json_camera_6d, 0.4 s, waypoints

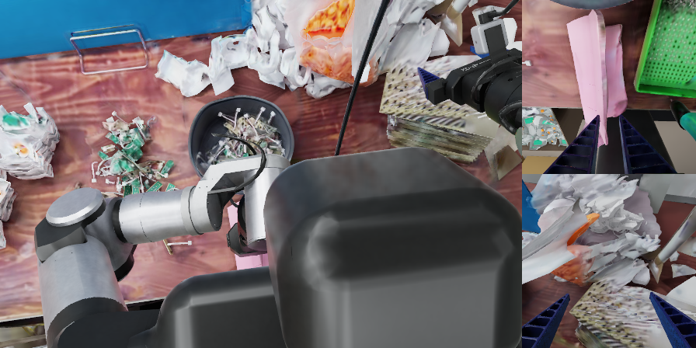R 328 -201 907, -31 -55 77, 92 -38 10, 103. L 5 141 957, -3 33 94, 99 -14 8, 27. Camera 1049, 0 -28 -96
{"right": {"position": [0.328, -0.201, 0.907], "rotation": [-0.240, -0.742, -0.626, 0.918, -0.383, 0.101], "gripper": 0.103}, "left": {"position": [0.005, 0.141, 0.957], "rotation": [-0.160, -0.933, 0.323, 0.987, -0.143, 0.076], "gripper": 0.027}}

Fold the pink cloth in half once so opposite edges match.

{"right": {"position": [0.328, -0.201, 0.907], "rotation": [-0.240, -0.742, -0.626, 0.918, -0.383, 0.101], "gripper": 0.103}, "left": {"position": [-0.011, 0.130, 0.931], "rotation": [-0.154, -0.932, 0.328, 0.972, -0.203, -0.121], "gripper": 0.030}}
